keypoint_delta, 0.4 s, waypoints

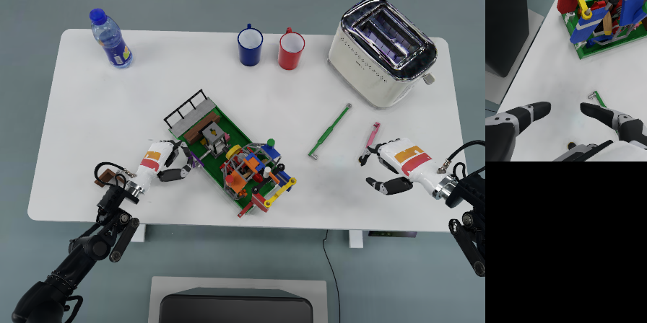R 271 798 219, -54 84 0, -34 -22 91, 28, tips -8 106 204, -9 158 208, -16 119 145, -37 123 145, -55 128 144. L -136 946 295, 87 48 10, 0 -20 98, 5, tips -17 131 181, -10 165 180, 1 134 131, 21 141 129, 39 150 128. Camera 1023, 0 96 29, 100 0 0

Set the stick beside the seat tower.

R500500500501501496498499504t500500500i500499500m500500500 L505500505501501494501499504t500500500i500500500
